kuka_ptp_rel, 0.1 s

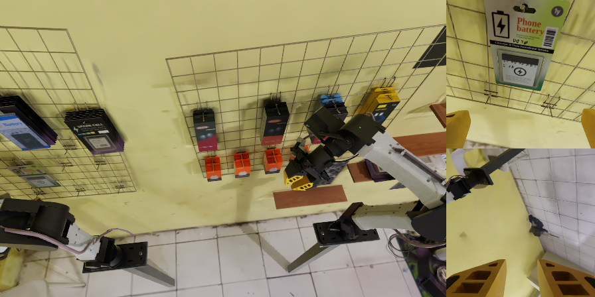R joints 36 68 71 -79 -47 53, 96 -178 453, -30 69 -66, -30 -72 -62, 23. L joints 85 87 43 -18 64 55, 174 679 320, 91 13 -40, 17 -98 7, 87. Camera -192 29 1144, 52 -3 -85, -10 -99 -2

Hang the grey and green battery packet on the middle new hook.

R: GRIP(23.5)
L: PTP_REL {A1 0.03, A2 -0.09, A3 -0.14, A4 0.25, A5 0.03, A6 0.07}
L: GRIP(87.9)
